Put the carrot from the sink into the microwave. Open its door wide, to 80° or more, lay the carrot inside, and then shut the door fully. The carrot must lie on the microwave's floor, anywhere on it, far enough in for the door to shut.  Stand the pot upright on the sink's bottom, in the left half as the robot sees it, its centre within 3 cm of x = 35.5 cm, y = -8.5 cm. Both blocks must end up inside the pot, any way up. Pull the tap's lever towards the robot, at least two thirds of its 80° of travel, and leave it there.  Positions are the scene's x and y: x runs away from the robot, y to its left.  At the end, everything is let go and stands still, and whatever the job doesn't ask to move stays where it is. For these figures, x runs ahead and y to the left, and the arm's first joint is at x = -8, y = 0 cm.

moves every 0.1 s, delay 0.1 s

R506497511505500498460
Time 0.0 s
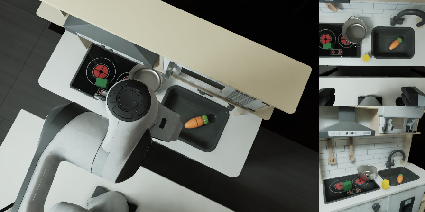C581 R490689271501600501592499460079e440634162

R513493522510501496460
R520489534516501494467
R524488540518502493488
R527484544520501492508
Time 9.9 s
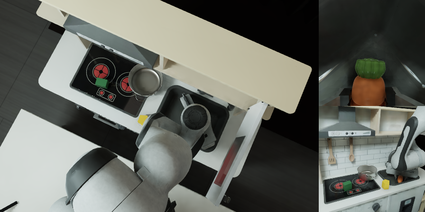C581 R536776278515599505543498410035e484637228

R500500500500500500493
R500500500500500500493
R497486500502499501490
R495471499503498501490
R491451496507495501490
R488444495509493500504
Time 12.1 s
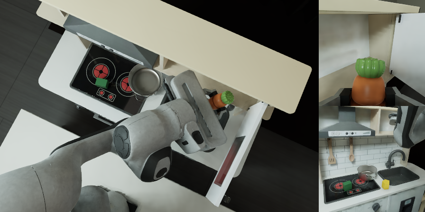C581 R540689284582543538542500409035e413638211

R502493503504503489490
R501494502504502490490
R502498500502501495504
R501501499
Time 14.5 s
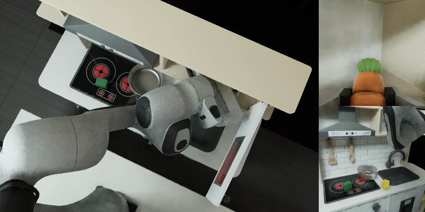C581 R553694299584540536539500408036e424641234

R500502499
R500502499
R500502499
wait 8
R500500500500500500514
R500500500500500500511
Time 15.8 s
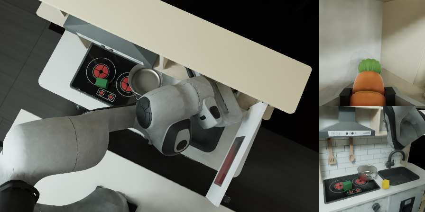C581 R553695298584541536539500408037e425641234

R501498501501500499507
R501496501
R501498500
hold
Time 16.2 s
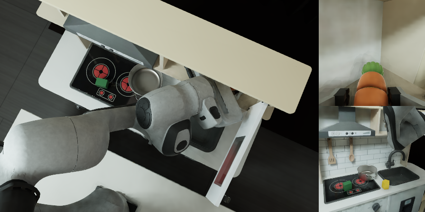C581 R553695298584540536539500408045e425641234

hold
hold
R495494497
R490489495
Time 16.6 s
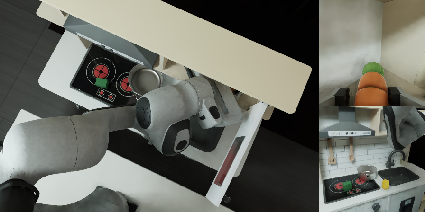C581 R553694298584540536539500408045e424641233

R481486480492498500500
R477486467485496500500
R479483463481494501500
R482481470479491501500
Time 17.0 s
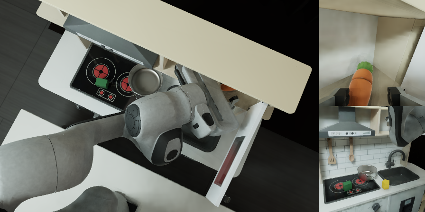C581 R547688290583544533543487411045e417639221

R486476475479489502500
R488474475481487504500
R492469475484484508500
R496465474488482510500
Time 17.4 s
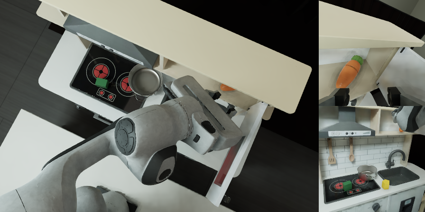C581 R542678280577555533557464426045e417635195

R504467472494481514500
R509472471498481516500
R517481469500481518500
R522485467501481518500
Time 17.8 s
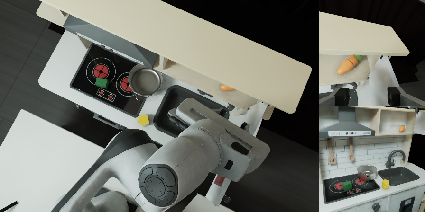C581 R544665268555570545579472446045e428635169

R526494466500482516500
R527498467500483514500
R526502473500486511500
R524503478500488509500
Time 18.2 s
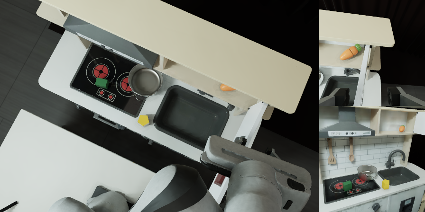C581 R554662254527579555594491466045e442635159

R520503483500490507500
R518503486500491506500
R511502494500495503500
R504502499
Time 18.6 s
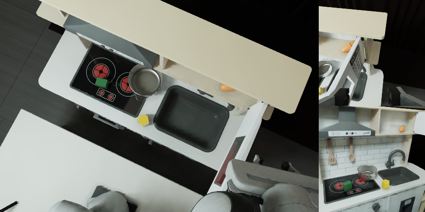C581 R562662246513580558598500478045e450634158

R499502503
R500503501
R501504500
R501504500
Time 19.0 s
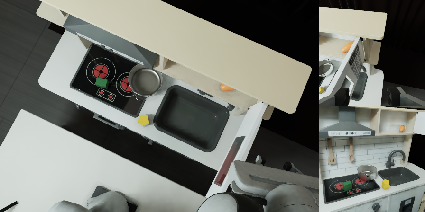C581 R562662246512580558598500479045e451634159

R501502500
hold
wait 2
R498515501
R496529502
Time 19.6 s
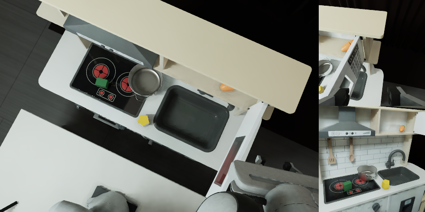C581 R562663246512581558598500479045e451634159

R481531505500501500500
R466520507501502499500
R452505510501505499500
R449503512501506499500
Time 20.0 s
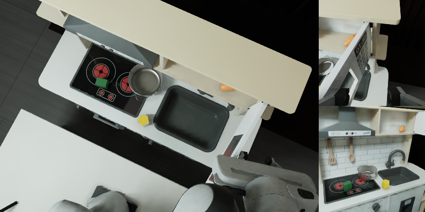C581 R554673249513580558597501477045e446636156

R453501520500506499500
R456501525501506500500
R462501533501506500500
R466501537501505499500
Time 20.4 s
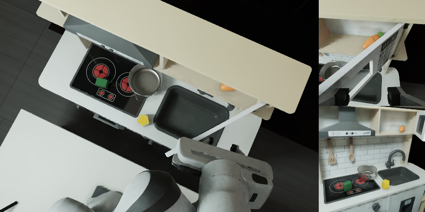C581 R535673258518580558595500470045e436641152

R473501542500505499500
R478501545501505500500
R486501549501505500500
R491500550501505500500
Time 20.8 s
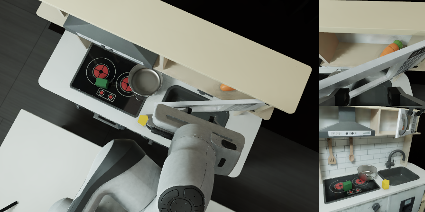C581 R524673275522579557593500464045e435638157

R497499544500504500500
R501499538500503500500
R503499524501503500500
R502500516
